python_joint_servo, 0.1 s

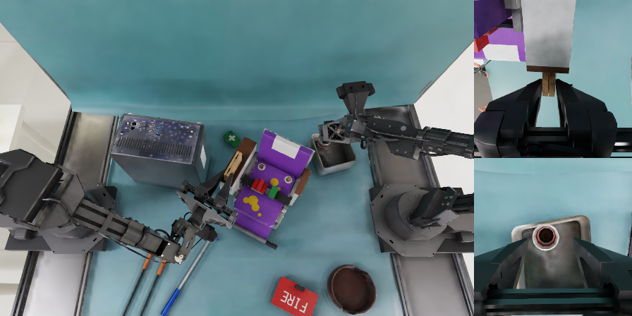R joints -38 -15 49 -33 39 64, 243 -273 120, 50 8 -86, 15 -99 0, 48. L joints -20 18 34 -80 -83 -142, 67 44 196, 85 -52 1, 52 85 -1, 13. Camera -189 14 860, 42 1 -91, 1 -100 0
right.servo_j([-0.667, -0.267, 0.852, -0.569, 0.678, 1.118])
right.gripper.move(0.048)
left.servo_j([-0.342, 0.313, 0.598, -1.398, -1.442, -2.482])
left.gripper.move(0.013)

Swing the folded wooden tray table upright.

right.servo_j([-0.646, -0.283, 0.780, -0.528, 0.763, 0.985])
left.servo_j([-0.337, 0.328, 0.605, -1.386, -1.433, -2.499])
left.gripper.move(0.026)
